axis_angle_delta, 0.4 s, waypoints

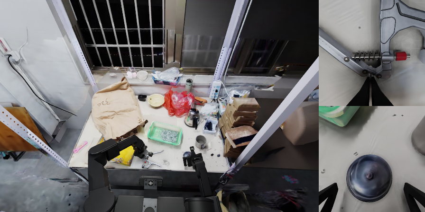R 437 -245 38, 64 18 -75, 28 -96 0, 98. L 443 123 13, -5 -11 -99, -92 38 0, 2. Camera -109 -54 1225, 67 4 -74, 5 -100 -2

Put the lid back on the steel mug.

right position: 0.0 0.0 0.0; gripper: 10.0
left position: 0.6 1.2 0.3; rotation: 0.79 -0.34 0.50 0.6; gripper: 0.0
